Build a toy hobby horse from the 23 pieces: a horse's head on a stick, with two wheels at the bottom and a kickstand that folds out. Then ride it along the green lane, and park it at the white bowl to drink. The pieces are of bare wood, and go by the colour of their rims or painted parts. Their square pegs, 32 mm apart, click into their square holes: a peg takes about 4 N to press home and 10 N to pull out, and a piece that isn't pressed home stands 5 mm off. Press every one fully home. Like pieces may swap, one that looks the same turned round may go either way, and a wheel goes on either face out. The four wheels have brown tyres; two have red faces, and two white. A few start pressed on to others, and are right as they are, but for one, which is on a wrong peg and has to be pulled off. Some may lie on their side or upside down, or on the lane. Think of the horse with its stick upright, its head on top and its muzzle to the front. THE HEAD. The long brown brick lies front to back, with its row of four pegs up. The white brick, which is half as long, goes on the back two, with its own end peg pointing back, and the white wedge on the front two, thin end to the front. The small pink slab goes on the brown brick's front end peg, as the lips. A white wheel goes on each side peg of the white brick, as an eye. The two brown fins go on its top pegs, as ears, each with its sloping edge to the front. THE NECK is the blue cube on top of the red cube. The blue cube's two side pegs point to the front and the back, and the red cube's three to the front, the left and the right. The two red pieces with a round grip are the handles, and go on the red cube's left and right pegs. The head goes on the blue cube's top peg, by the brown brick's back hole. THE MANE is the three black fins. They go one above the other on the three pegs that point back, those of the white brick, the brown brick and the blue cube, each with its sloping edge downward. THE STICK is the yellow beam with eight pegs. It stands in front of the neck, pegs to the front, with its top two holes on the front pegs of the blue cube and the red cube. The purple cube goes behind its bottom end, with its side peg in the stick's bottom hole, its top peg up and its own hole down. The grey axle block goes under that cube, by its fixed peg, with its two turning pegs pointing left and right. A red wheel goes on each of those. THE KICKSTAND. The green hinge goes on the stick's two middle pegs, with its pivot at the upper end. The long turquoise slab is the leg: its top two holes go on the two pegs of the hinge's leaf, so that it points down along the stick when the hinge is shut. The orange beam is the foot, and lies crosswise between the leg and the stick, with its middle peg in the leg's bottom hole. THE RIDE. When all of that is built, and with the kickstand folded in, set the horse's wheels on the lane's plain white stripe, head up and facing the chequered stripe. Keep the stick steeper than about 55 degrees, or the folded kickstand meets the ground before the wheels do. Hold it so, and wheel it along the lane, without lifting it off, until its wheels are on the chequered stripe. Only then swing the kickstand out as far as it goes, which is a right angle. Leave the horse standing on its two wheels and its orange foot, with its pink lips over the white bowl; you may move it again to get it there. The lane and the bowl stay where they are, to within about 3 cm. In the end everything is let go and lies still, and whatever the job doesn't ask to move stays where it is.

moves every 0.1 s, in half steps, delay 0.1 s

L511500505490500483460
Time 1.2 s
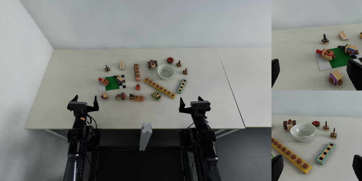C560 R577686342495529596600500505100 L428686346498527596599512499100

L520500508478502466460
L536496516465498444469
L547490521459496429488
L559492527450490420500
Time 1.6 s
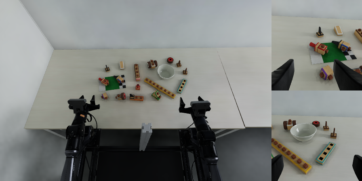C560 R577686342495529596600500505100 L432687347505543590599488500055

L566496531445486419500
L574504536440482422500
L578508538437478425500
L582514540436472430500
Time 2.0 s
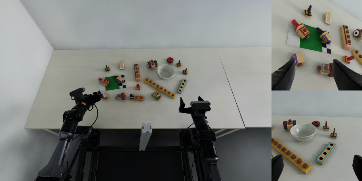C560 R577686342495529596600500505100 L443688352522566572584450521055

L588516541435470436500
L595524540430466439500
L599532540426464444500
L604544536422460450500
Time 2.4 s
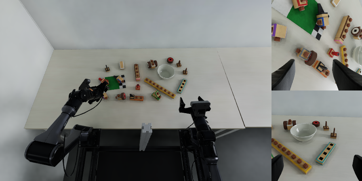C560 R577686342495529596600500505100 L457693359535581548558441557055

L609552533420458456500
L609560526420456464500
L608566521421458468500
L599566511428462475500
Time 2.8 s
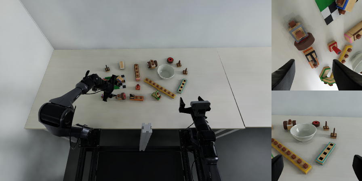C560 R577686342495529596600500505100 L474704364544588518530466589055

L589562505436466482500
L572548501449472487500
L558538498460478492500
L537520496475488496500
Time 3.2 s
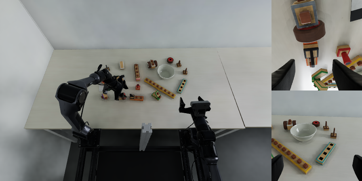C560 R577686342495529596600500505100 L485714365549587500512494599055

L522506497488494496500
L514500495493498497500
L510498497
L510498497
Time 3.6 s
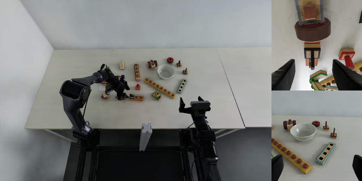C560 R577686342495529596600500505100 L486715365549587497509498600055

L510498497
L508498497
L506498498
hold
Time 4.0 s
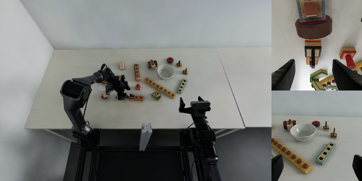C560 R577686342495529596600500505100 L487715365550587496509499600055

hold
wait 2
L509514499
L518528497497502502500
L523542498
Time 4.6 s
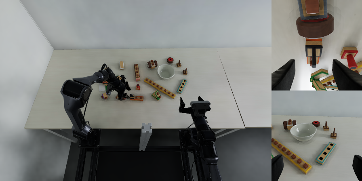C560 R577686342495529596600500505100 L488716364550586495509501600055

L526550501
L522546504
L521540505
L514530502
